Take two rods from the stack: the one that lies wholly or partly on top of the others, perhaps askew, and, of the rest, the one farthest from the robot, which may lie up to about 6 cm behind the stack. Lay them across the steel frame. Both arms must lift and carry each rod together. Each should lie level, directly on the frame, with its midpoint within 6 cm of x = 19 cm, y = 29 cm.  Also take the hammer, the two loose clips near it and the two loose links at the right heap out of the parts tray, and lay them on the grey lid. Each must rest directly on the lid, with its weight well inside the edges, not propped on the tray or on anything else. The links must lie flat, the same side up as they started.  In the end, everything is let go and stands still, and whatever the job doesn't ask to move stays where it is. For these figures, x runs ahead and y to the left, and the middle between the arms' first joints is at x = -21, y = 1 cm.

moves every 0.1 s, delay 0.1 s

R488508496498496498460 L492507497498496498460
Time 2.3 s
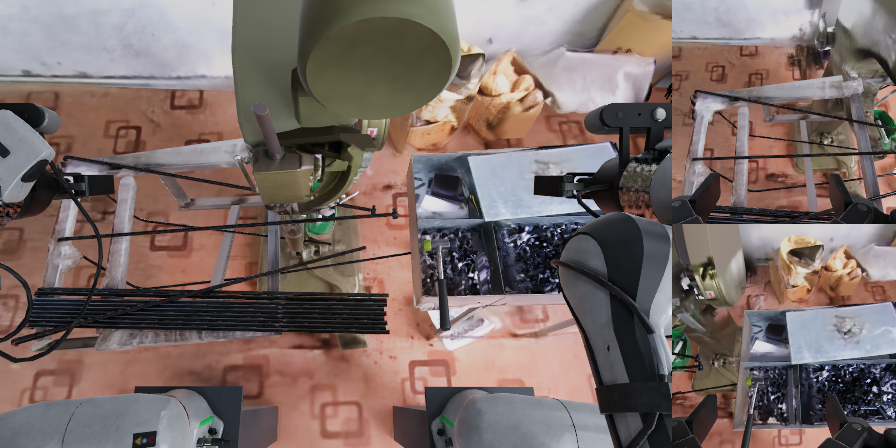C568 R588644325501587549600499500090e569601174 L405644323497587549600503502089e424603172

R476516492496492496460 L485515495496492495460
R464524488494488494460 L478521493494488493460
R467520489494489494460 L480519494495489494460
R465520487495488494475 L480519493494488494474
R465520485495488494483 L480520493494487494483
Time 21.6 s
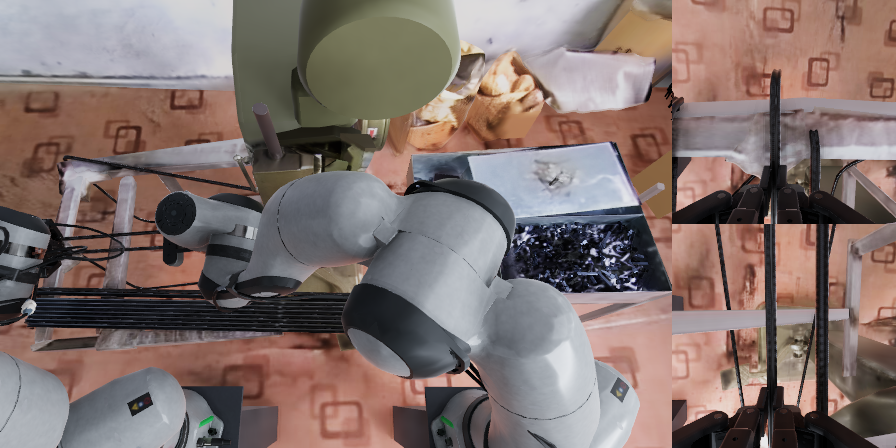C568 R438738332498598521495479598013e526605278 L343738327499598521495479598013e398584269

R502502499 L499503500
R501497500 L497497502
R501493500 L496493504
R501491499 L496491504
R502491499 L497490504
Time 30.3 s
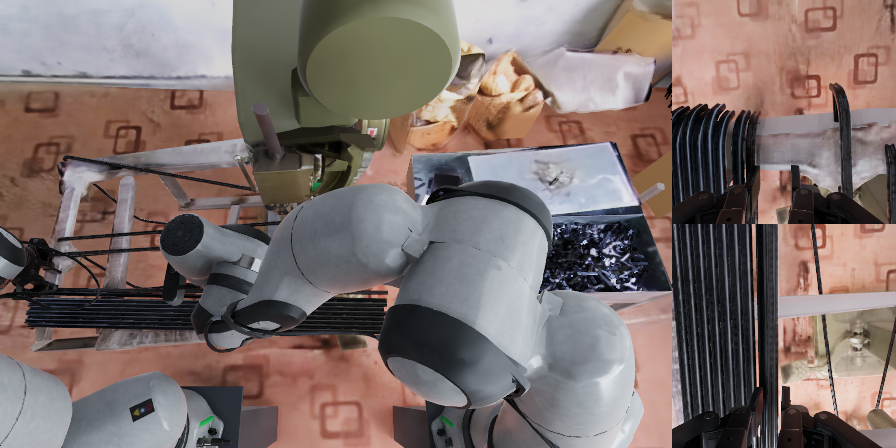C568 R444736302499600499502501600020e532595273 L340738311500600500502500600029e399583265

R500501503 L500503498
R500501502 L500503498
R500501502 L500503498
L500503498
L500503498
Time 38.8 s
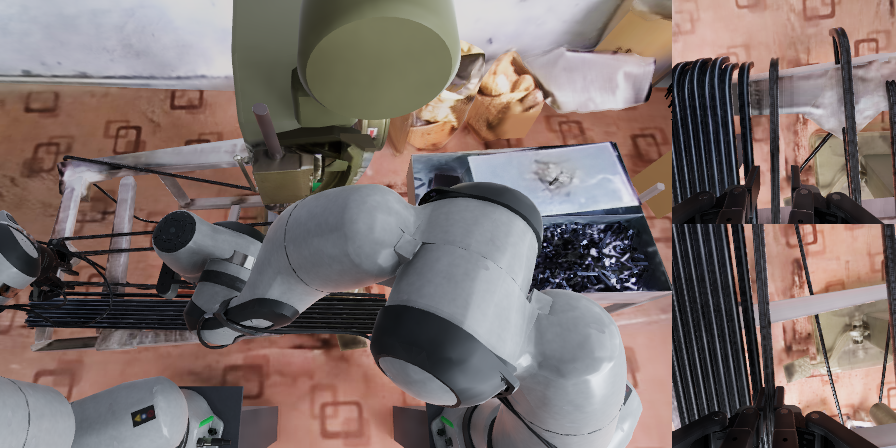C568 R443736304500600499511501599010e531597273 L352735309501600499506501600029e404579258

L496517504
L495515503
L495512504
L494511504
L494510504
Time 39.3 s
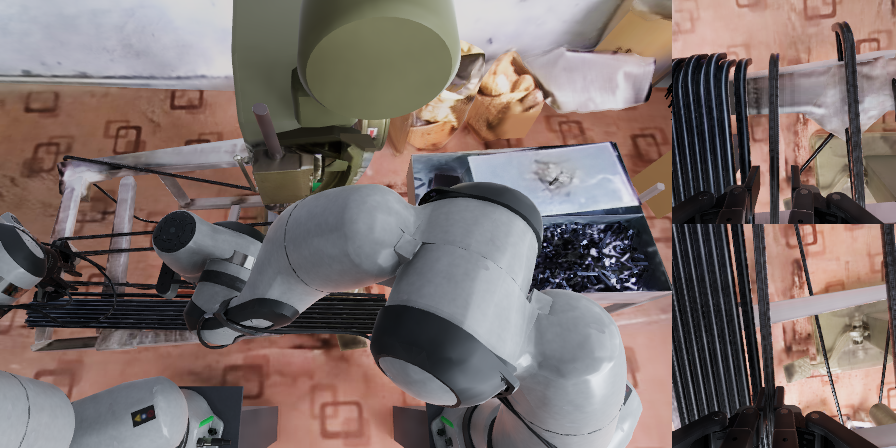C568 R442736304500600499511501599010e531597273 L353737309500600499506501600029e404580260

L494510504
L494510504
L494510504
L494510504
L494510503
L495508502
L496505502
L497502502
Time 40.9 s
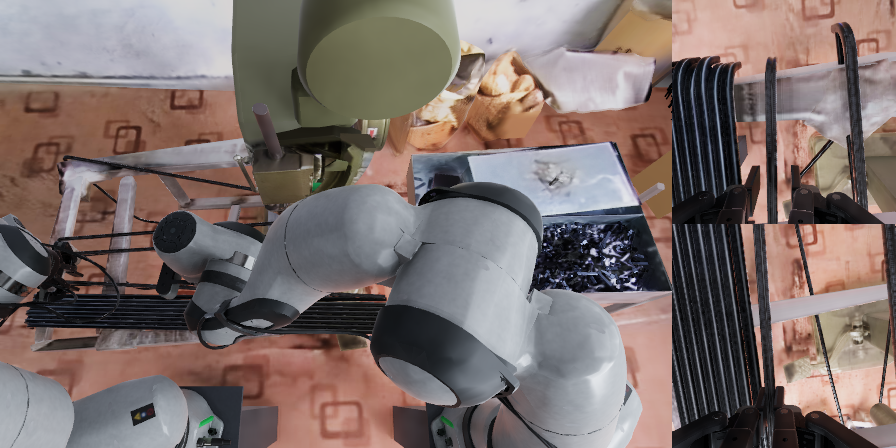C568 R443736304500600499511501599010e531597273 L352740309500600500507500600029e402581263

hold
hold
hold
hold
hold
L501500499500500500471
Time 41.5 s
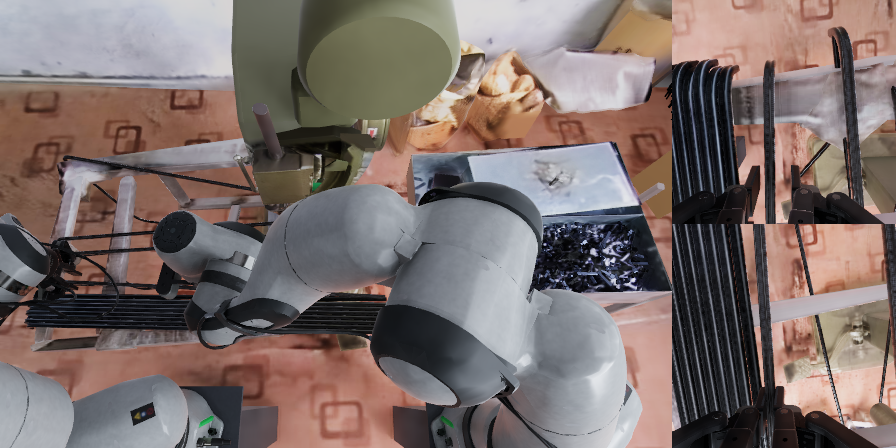C568 R443736304500600499511501599010e531597273 L351739310500600500507500600029e402581263

L501500499500500500471
L501500500500500500472
L501500500500500500487
L501500500500500500491
L501500500500500500491
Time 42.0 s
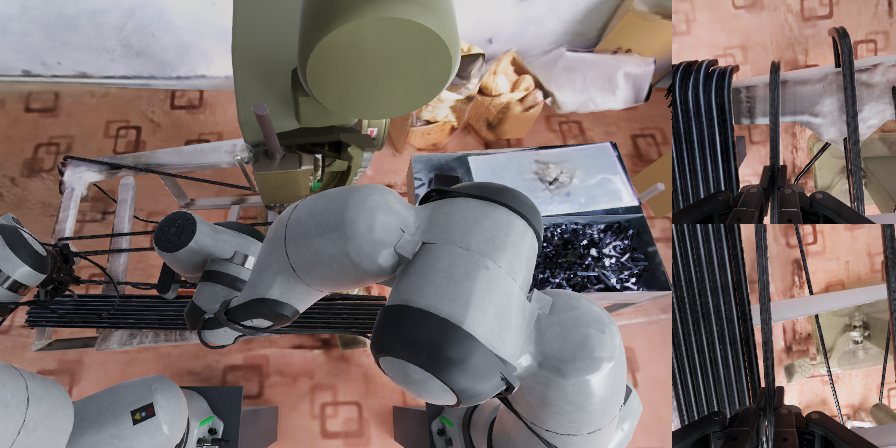C568 R443736304500600499511501599010e531596273 L351739310500600500507500600009e402581262

L501500499500500500491
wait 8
R498485502502499502491 L499479497501499502491
R497471503504498504491 L497459495503498504491
R495463509505496504491 L496448498504496505491
R497458515506495504491 L498442500506495504491
R500465523506495503491 L500451504507494503491
R501476527505495501491 L501464508506494502491
R500491534505495500491 L500482513505494501491
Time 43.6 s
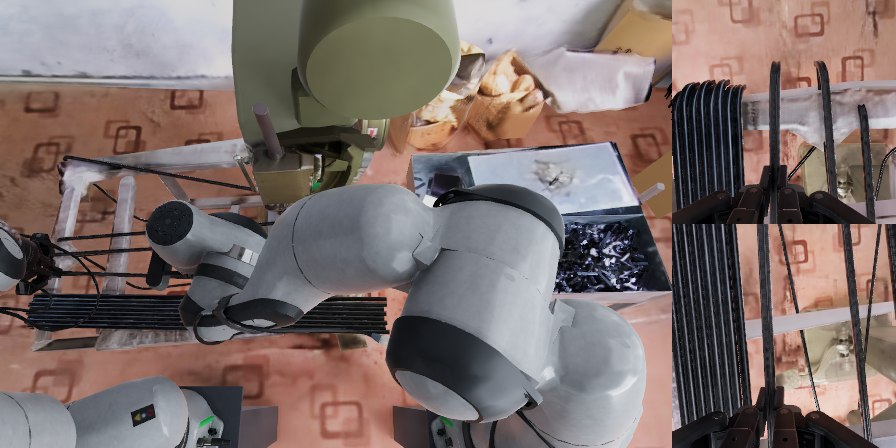C568 R439726309494600504507496600010e533593271 L347726312495600505503495600009e406577251

R497502541505494499491 L497496519504494501491
R496506535505495499491 L497500516503495501491
R493516536505496499491 L494510519503495501491
R490524534504496498491 L491518518502495501491
R490525530504497498491 L491519516501496501491
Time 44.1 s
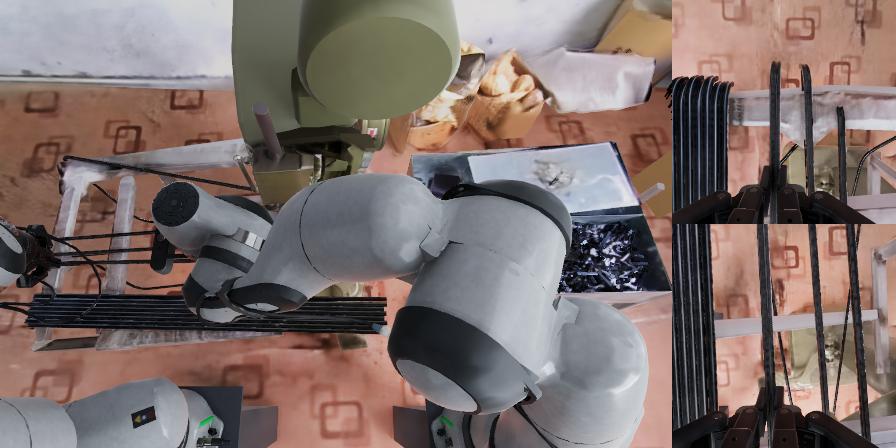C568 R439725318493599508502492600010e534594272 L348724316495599511498489599009e407576250

R491529524503498498491 L491523514
R492529519503499499491 L492522512
R493526515503499499491 L494520510
R494523513503499499491 L494517508
R493519512503499498491 L494514507
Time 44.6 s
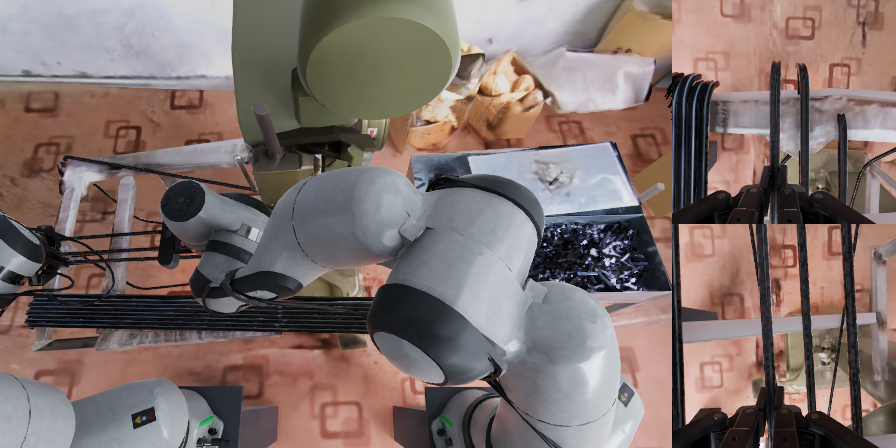C568 R438733323493599508500492600010e531599277 L347732319495599511495489599009e404580260

R493513511504499498491 L494509506
R493512510504499498491 L493507505
R493512509504499499491 L493506504
R493513509504499499491 L494507504
R493514508504499499491 L494509504
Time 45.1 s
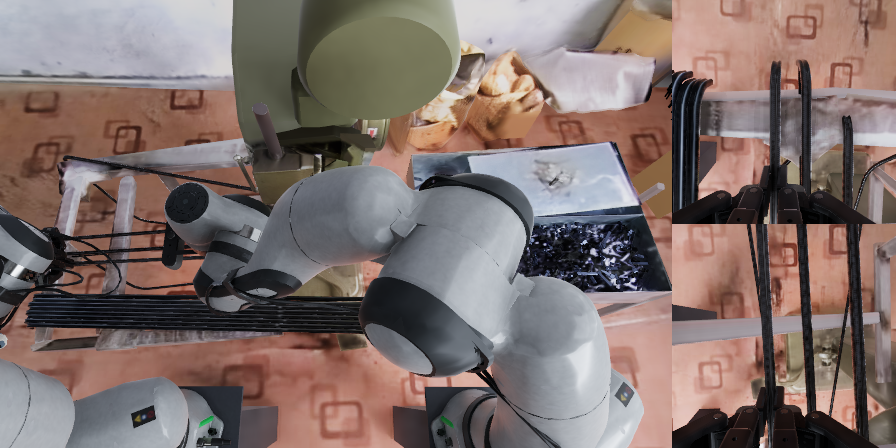C568 R438737324493599508500492600010e530601278 L347736319495599510495490599009e403582265

R493512508504499498491 L494507505
R493510508504500498491 L493504505
R493507508504500498491 L493501505
R493505508504500499491 L494499505
R494504508504500499491 L494499505
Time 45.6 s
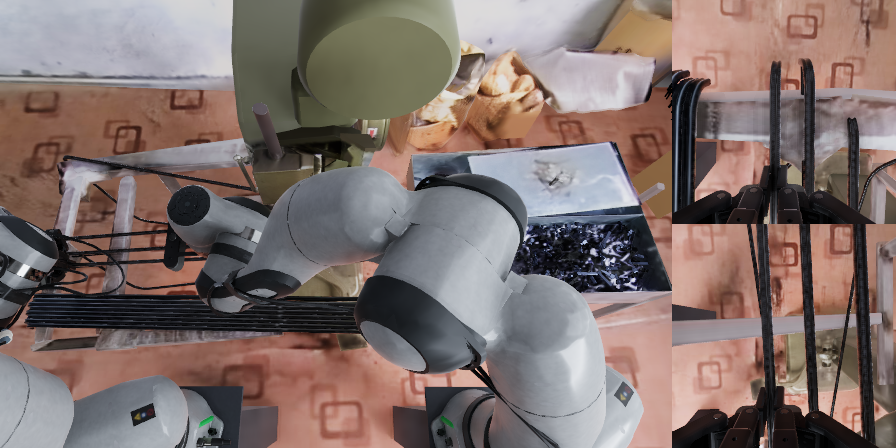C568 R438739324493599508499492600010e529603279 L347738319495599510495490599009e402583267

R494504508504500499491 L494499505
R494504508504500499491 L495499504
R494505508504500499491 L495499504
R494505507503500499491 L495499504
R495504505 L496500503
R496504505 L497500503
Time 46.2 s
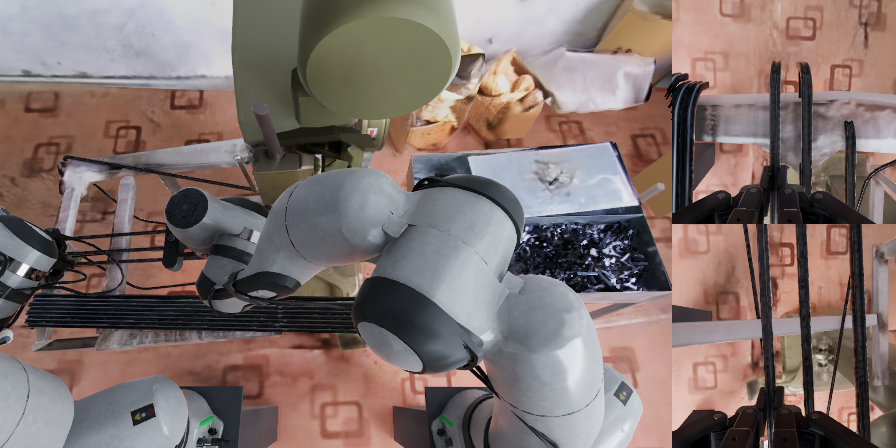C568 R437739325493599510499490600010e528603279 L346738320494599510494489599009e402583267

R497503504 L498500503
R497503504 L498500503
R498503504 L498500503
R498503504 L498499503
R498503503 L498499502
R498502503 L498499501
R498502503
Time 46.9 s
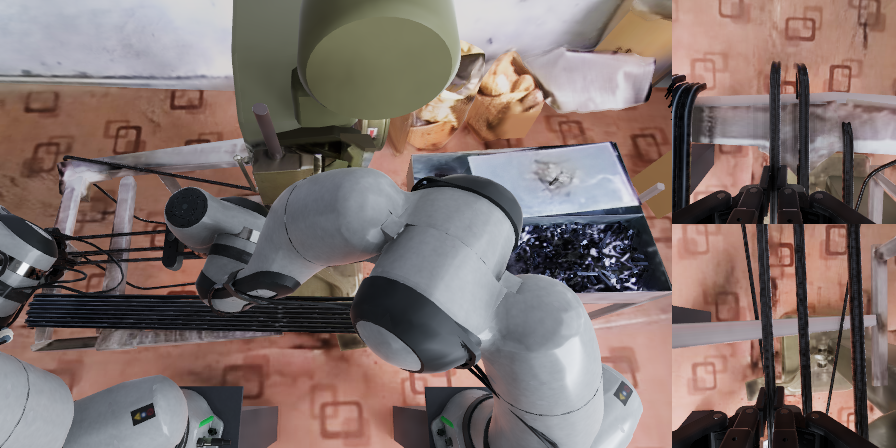C568 R437739325493599510499490599010e528604279 L345738320494599511495489599009e402583267

R498502503
R498502503
R498503503
R498503502
R499503501
R500503501
R501502501
R501502501
R501502501
R501502501
R501502501
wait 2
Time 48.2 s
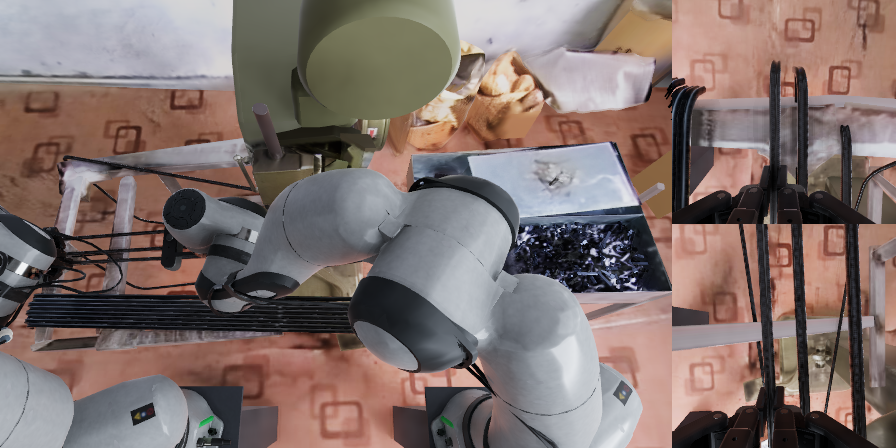C568 R436740326493599511499489599010e527604279 L345738320494599511495489599009e401583267

hold
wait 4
R501499500500500499514 L501500500501500500514
R501499500500500499510 L501500500501500500510
R501499500500500499510 L501500500501500500510
hold
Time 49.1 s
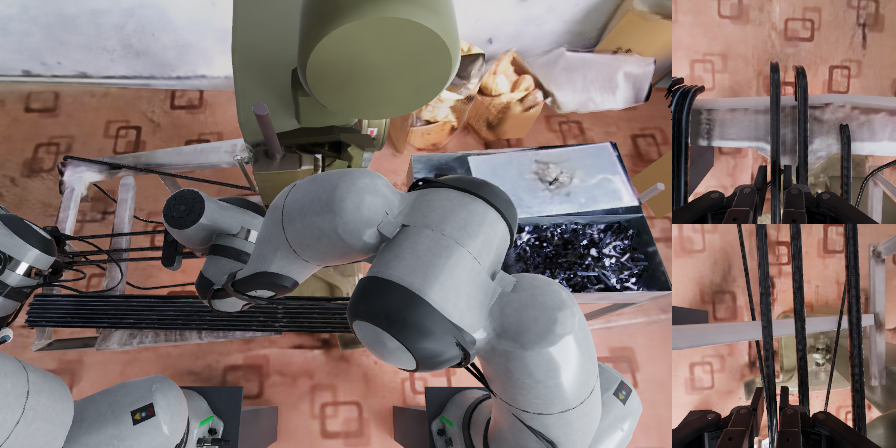C568 R437740326494599511499489599019e527604279 L345738321494599511495489599018e401583267

R499499499
R499498498
R499498498 L499500498
R499498498
R499498497
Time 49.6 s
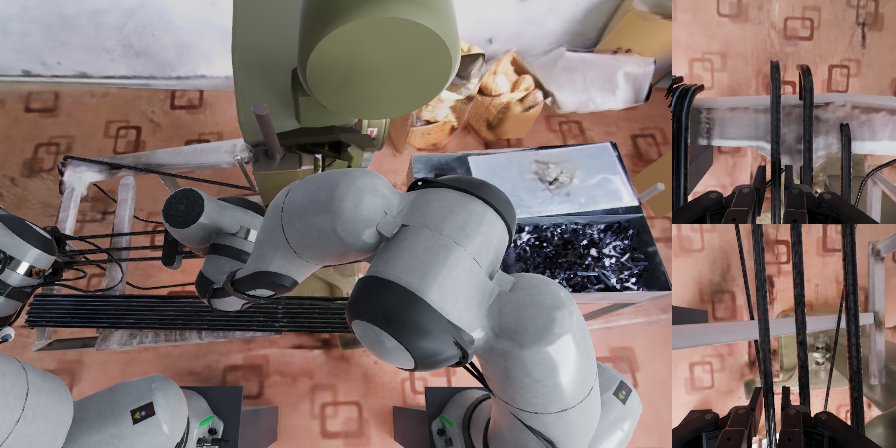C568 R437741326494599511500489599020e527605280 L345738320494599511495488599019e401583267

R499498497
R499498498
R500498498
R501479495 L500480497
R502460491500500500500 L500461494
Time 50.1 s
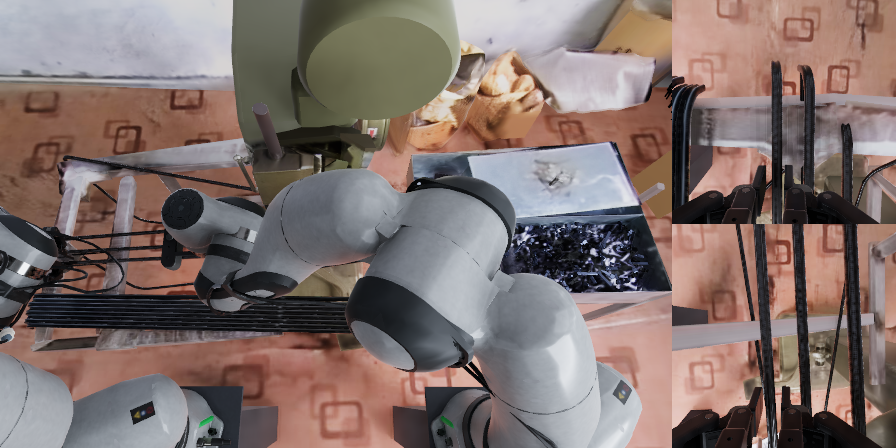C568 R436740326494599511500489599020e527604279 L345738320494599512495488599019e402582266

R511454483498505500500 L503453493499500499500
R522451474496510500500 L509450492
R534459464494515500500 L515457492499499497500
R545468458492518500500 L517465491498499497500
R547477459492517500500 L516474491497499498500
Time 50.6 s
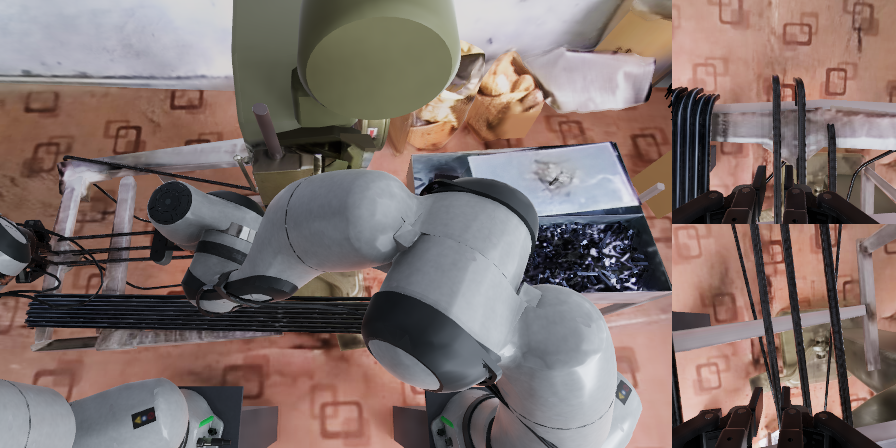C568 R438729323496599511509489599020e530598275 L344726319494599511496488599019e405578256

R550480459492518500500 L514478491496499498500
R552480460493519500500 L512478492496498498500
R548481463494518500500 L510480492496498499500
R551481466494519500500 L508478492497498499500
R554481467495520501500 L508478491497498499500
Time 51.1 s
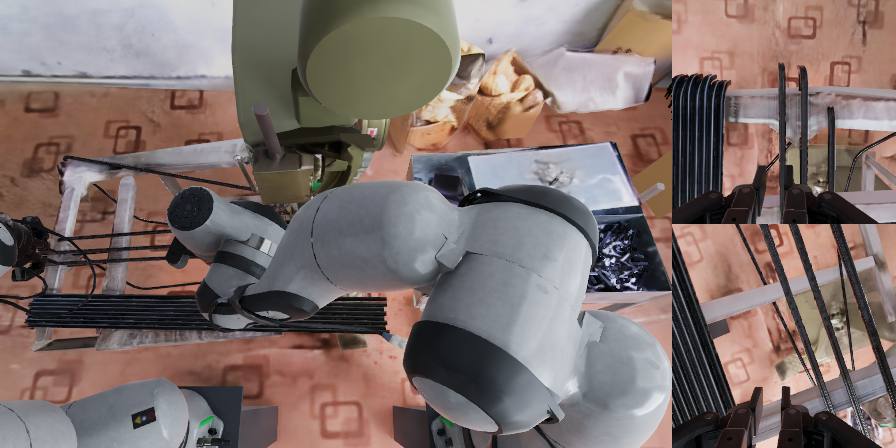C568 R451725313499600505532495595020e538589268 L348720318496600509495491599019e408576247

R552483471495518501500 L507479491497499499500
R556485474496519501500 L506479491496499499500
R557486476497519501500 L505479490496498500500
R556487479498519502500 L504480491496498500500
R558489482499519502500 L503480491496498500500
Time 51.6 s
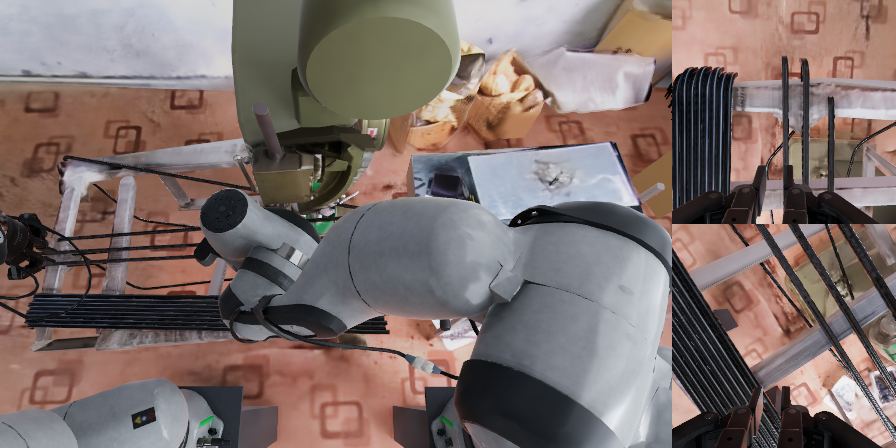C568 R467722307502600500553499585020e546582260 L350715317498600507496493600019e410575242

R559490485500519503500 L503481492496498500500
R560491487501520503500 L502481492496498501500
R561492490501520503500 L501481492496498501500
R562492491501520503500 L501481493496498501500
R561493492502520503500 L500480493496498501500
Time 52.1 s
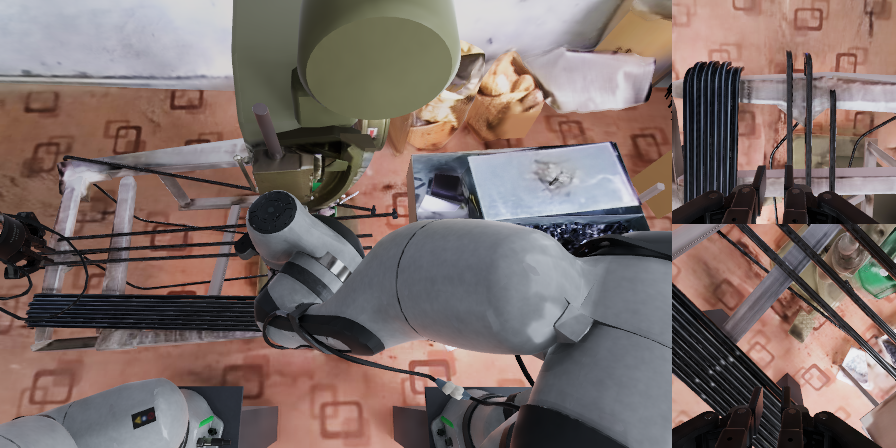C568 R485721304503600498571499571020e554578252 L352711316500600506495494600019e412574237

R546493493502515504500 L498483493496498502500
R546493492502515504500 L498483493496498502500
R548494492502516504500 L498483493496498502500
R554494493502518503500 L498482492496498501500
R544494494503514503500 L497483492496498502500
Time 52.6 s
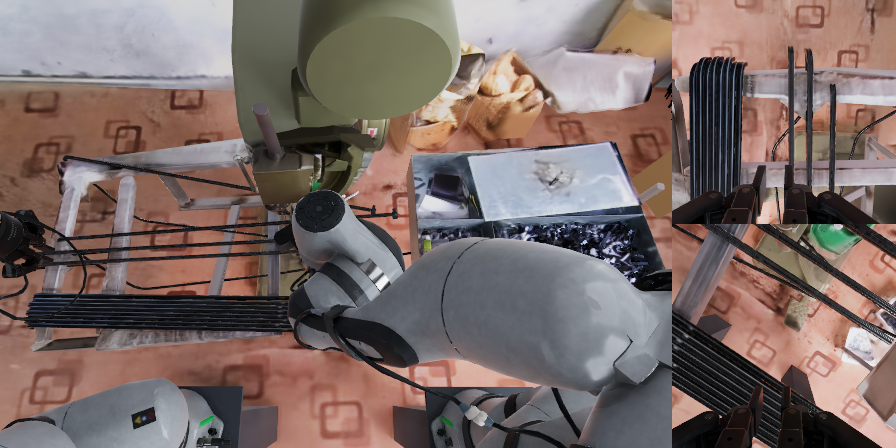C568 R500721304503600497583499556020e561575245 L354708315501600505496495600019e413574234

R546495495503515503500 L496483492496498502500
R547497495502516504500 L496483492495498502500
R553499495502518504500 L496483492495498502500
R546498496502514503500 L495484492496498502500
R547501497502514503500 L495485492496498503500
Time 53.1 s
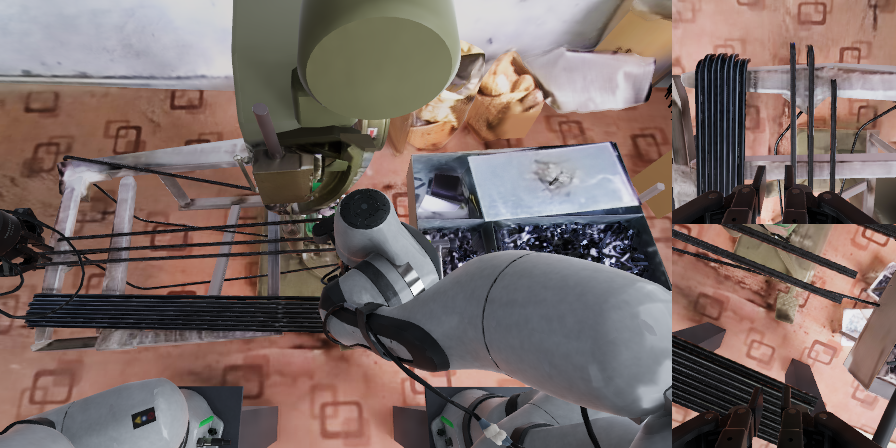C568 R515721304503600496592499540020e566574239 L355705315502600504496496600019e414574232

R547503498501515503500 L495485492496497503500
R551505499500516503500 L495485492496497502500
R543504499500514503500 L495486492496497502500
R542507500500513503500 L494487492496498503500
R542510502500512503500 L494488492496498503500
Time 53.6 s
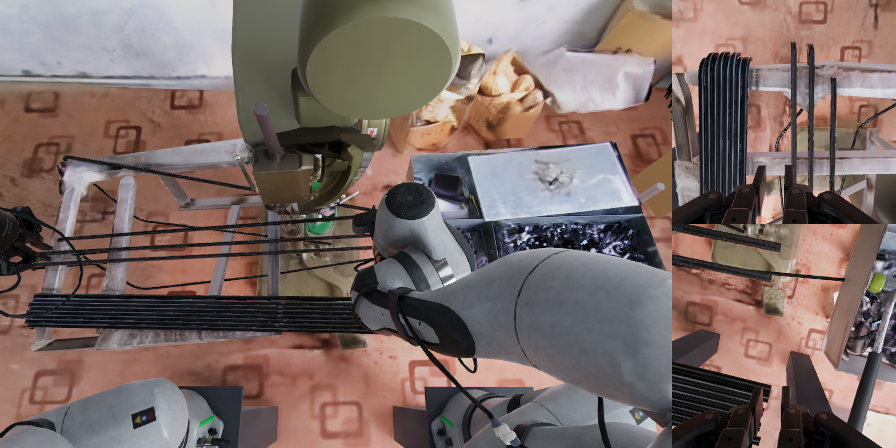C568 R532724306503600493597499522020e569574238 L356703315502600504496496600019e414574231

R546513503499512503500 L494489492496498503500
R539513502499509503500 L493489492496497503500
R540517503498508502500 L493489492496497503500
R540521505497508502500 L493490492496497503500
R542524507496508502500 L493490493496498503500
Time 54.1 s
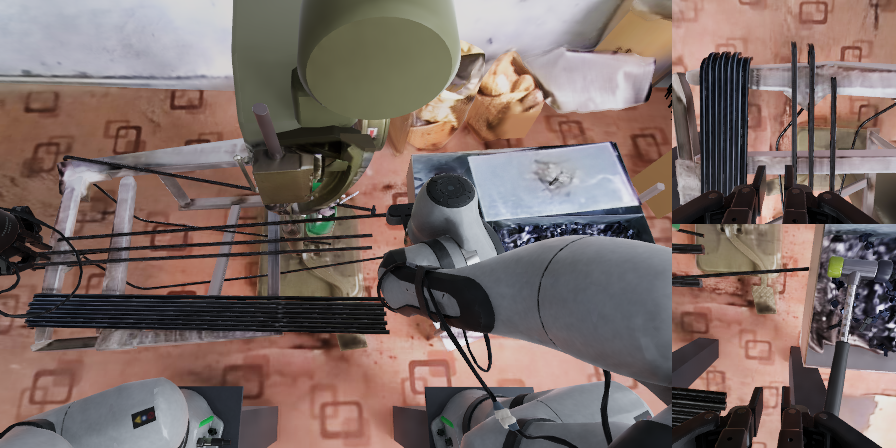C568 R544727309501599490600500509020e570574241 L356703315502600503496497600019e415574230

R537522507496507501500 L493490493496498503500
R533521508497506501500 L493490493496498503500
R528518508498504501500 L493490493496498503500
R525516508498503501500 L492490493496498503500
R523514506499502500500 L493491494497498502500
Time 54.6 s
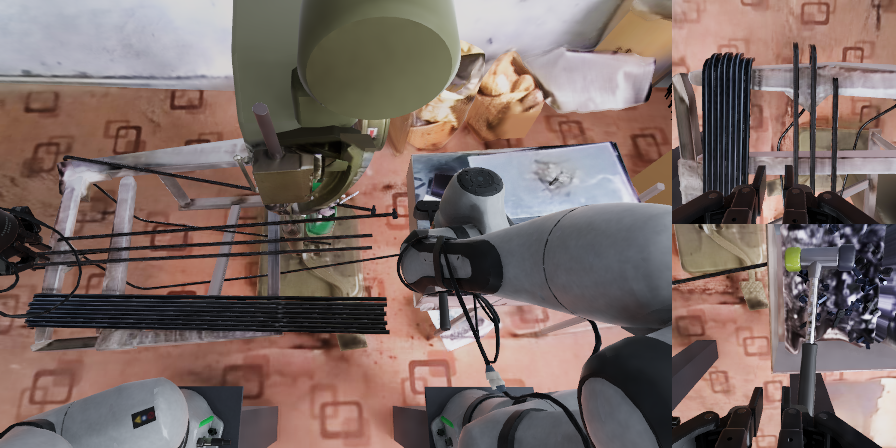C568 R556733311499599484600500498020e570575250 L356702314502600502496498600019e415574230

R520512505499502500500 L495493496
R517510504 L497496496
R515508503500501501500 L497498496
R514507502 L497498497
R514507502500500501500 L497498497
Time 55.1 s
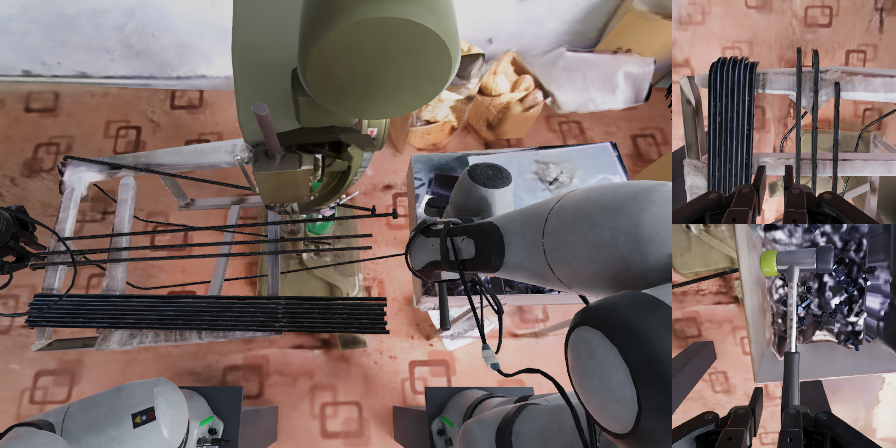C568 R561736313499598482600499494020e570576256 L355701314501600501495499600019e415574229

R514507501 L497498497
R512506501 L497498497
R510505500 L497498497
R508504499 L498498497
R506503499 L499499498
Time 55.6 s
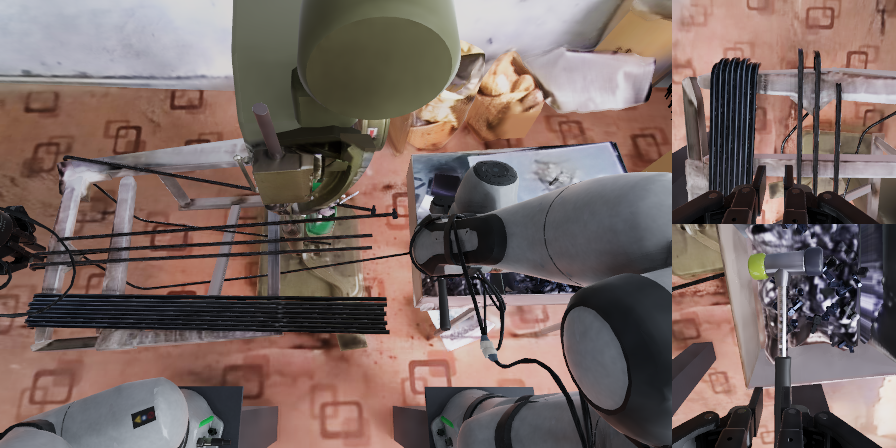C568 R563737314499598481600499492020e570577258 L355700313501600500494500600019e415574229

R506503498
R505502498
R504502498
R503502498
R503502498
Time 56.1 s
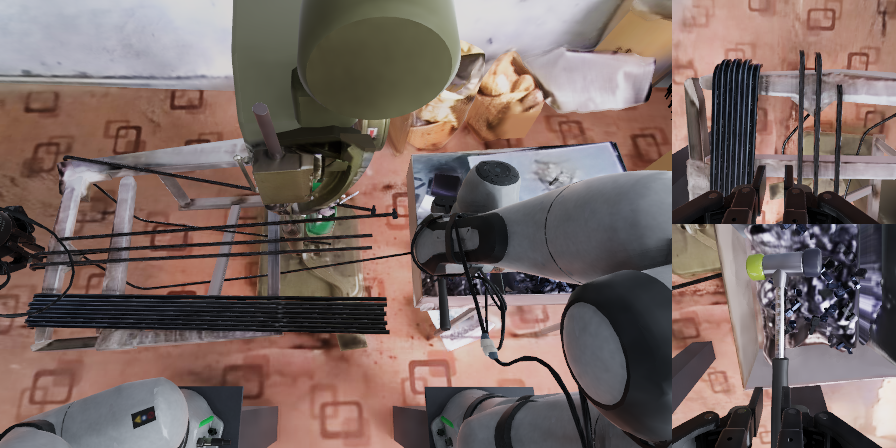C568 R564738314499598481600500493020e571577259 L354700313500600500494500600019e415574229

R503502498
R503502497
R501501496
R500501496
R498500497
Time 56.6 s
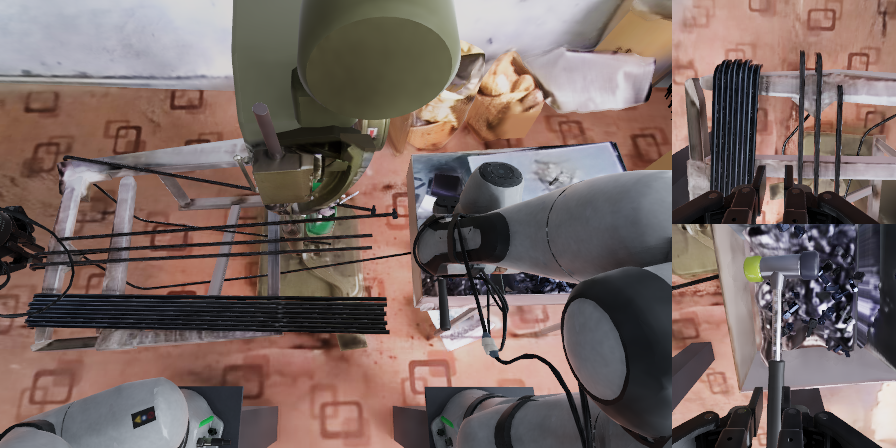C568 R566738314499598481600500494020e571577259 L354700313500600500494500600019e415574229

R498499498
R498499498
R498499498
R497512496499501500526
R497523495499501500526
R497526495499501500526
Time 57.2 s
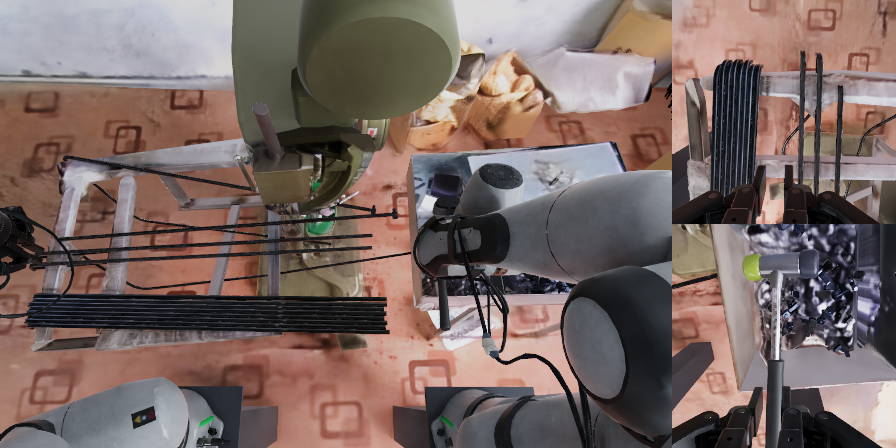C568 R566739314499598482600500494026e571578260 L354700313500600500494500600019e415574229

R497529495498502501513
R496527495
R496523497
R495519500
R494515502
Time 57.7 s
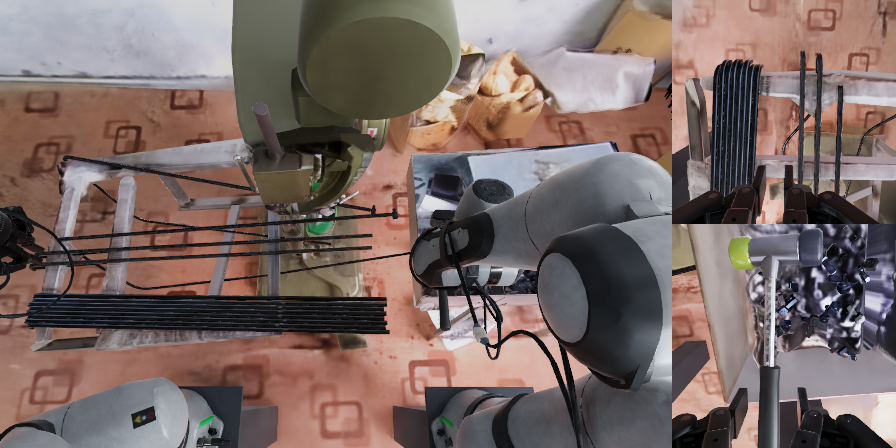C568 R566749311500598480600499494046e569581269 L354700313500600500494500600019e415574229

R494509504
R494508504
R494508504
R494509504
R495510503
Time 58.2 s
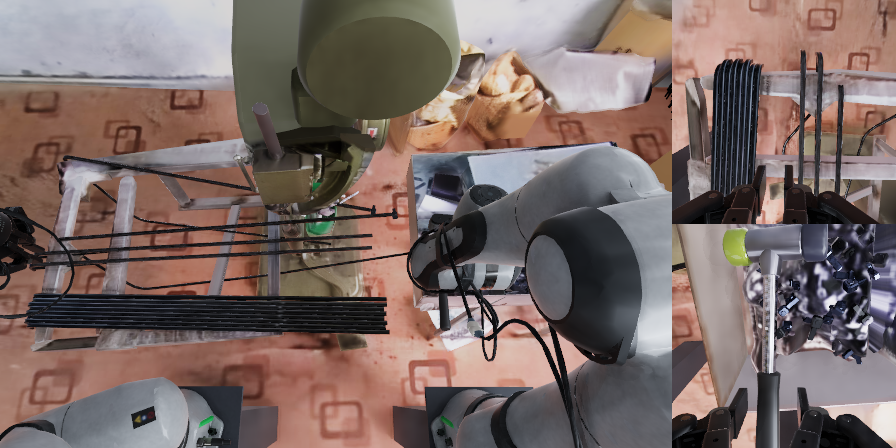C568 R566752310500598480600499494046e569583274 L354700313500600500494500600019e415574229

R495508503
R495506504
R495504504
R495502505
R495501505
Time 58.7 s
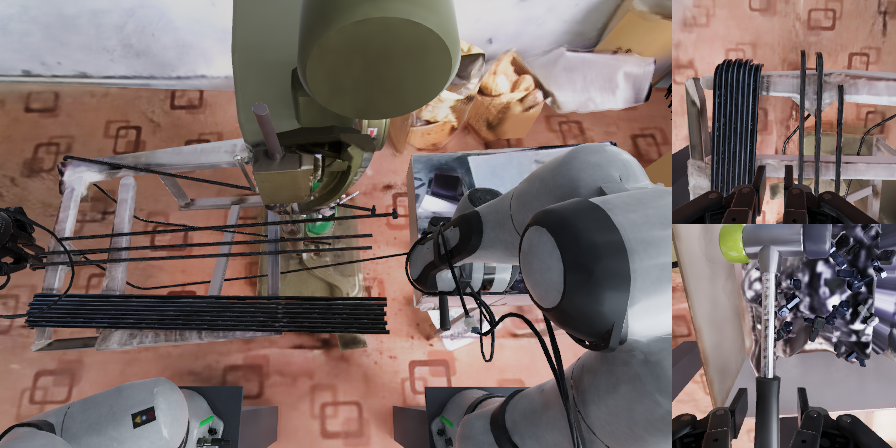C568 R566755310499598480600499494046e568585276 L354700313500600500494500600019e415574229

R495500505
R495500504
R495500504
R495500504
R495500504
R495500504
R496500503
R497501502
hold
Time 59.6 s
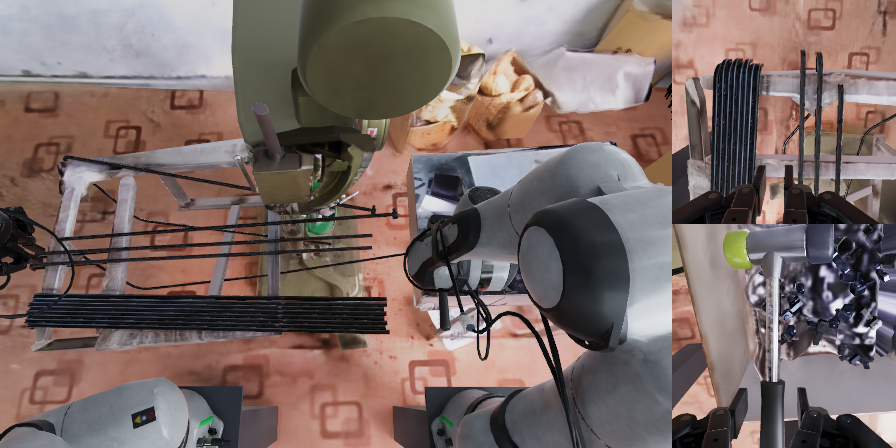C568 R565754311498598481600500493046e568585277 L354700313500600500494500600019e415574229

hold
hold
hold
hold
R500500499500500500460
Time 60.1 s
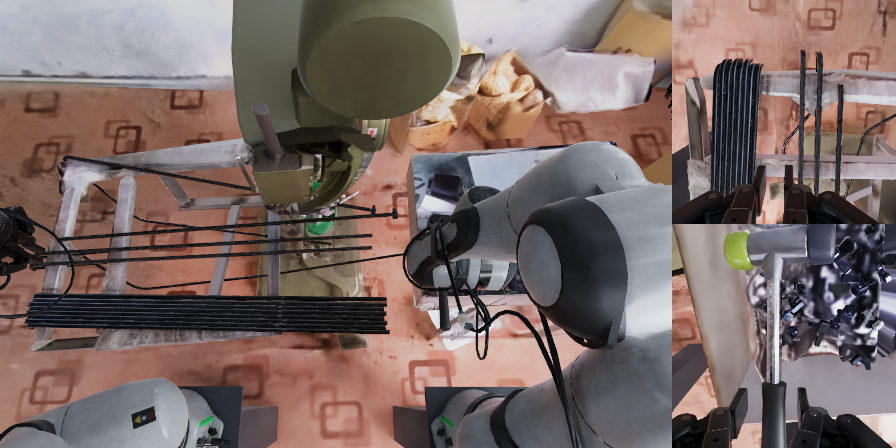C568 R565755311498598481600501492046e568585277 L354700313500600500494500600019e415574229

R500499499500500500460
R500499499500500500460
R500499499500500500471
R500499499500500500479
R500499499500500500479
